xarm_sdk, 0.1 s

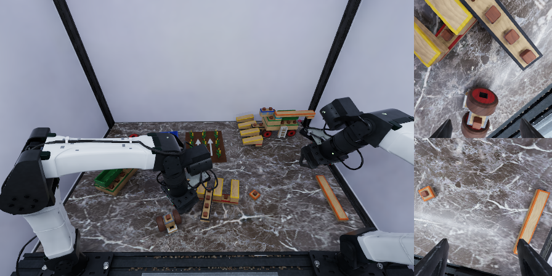R 241 -328 200, 40 11 -91, 27 -96 0, 63. L 145 89 118, 9 -3 -100, -77 -63 -5, 65. Camera -179 3 660, 76 1 -65, 0 -100 -1
right.set_servo_cartesian([241.1, -328.3, 200.0, -179.8, -24.5, 15.4])
right.set_gripper_position(566)
left.set_servo_cartesian([144.8, 88.8, 118.3, -176.9, -4.4, -51.1])
left.set_gripper_position(584)

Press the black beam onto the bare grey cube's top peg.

right.set_servo_cartesian([241.3, -328.2, 200.1, -179.8, -24.6, 15.4])
right.set_gripper_position(575)
left.set_servo_cartesian([166.7, 48.8, 114.6, -175.3, -11.2, -28.7])
left.set_gripper_position(591)
